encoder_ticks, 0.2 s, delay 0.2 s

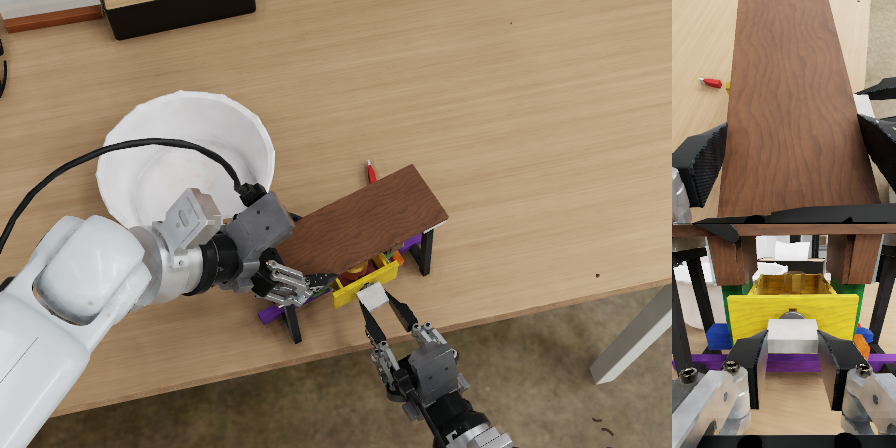R joints -16 44 -64 117 46 17 62, 519 -54 86, 96 26 -7, 26 -97 -2, 32. L joints -33 -46 75 -85 -71 22 37, 579 3 145, 20 -74 -64, -97 -26 -1, 82. Camera 181 80 1010, 44 -11 -89, -24 -97 0
1862,2551,1320,3381,2569,2236,2759,32,1667,1525,2896,1085,1242,2299,2465,82

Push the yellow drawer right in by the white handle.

1861,2552,1322,3380,2568,2236,2757,49,1667,1525,2896,1084,1241,2301,2465,99
